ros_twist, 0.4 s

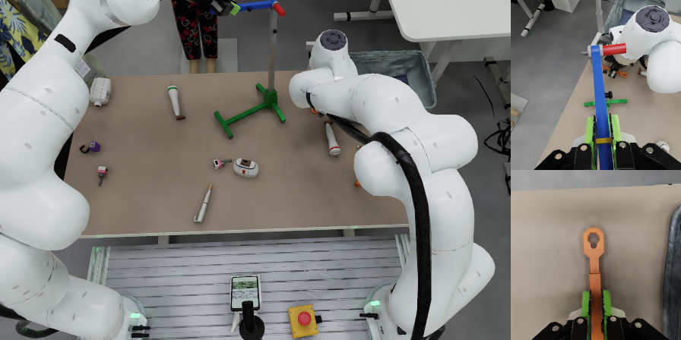R 690 -229 21, 27 0 -96, -1 -100 0, 14. L 606 26 463, 31 -60 -74, -89 -46 0, 17. Camera -140 -8 1093, 45 -1 -89, -4 -100 -1

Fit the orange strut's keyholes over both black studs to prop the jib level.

right_twist: {linear: {x: -0.001, y: 0.001, z: 0.001}, angular: {x: 0.00, y: 0.02, z: 0.00}}
right_gripper: {position: 0.000}
left_twist: {linear: {x: 0.000, y: 0.000, z: 0.000}, angular: {x: 0.00, y: 0.00, z: 0.00}}
left_gripper: {position: 0.000}
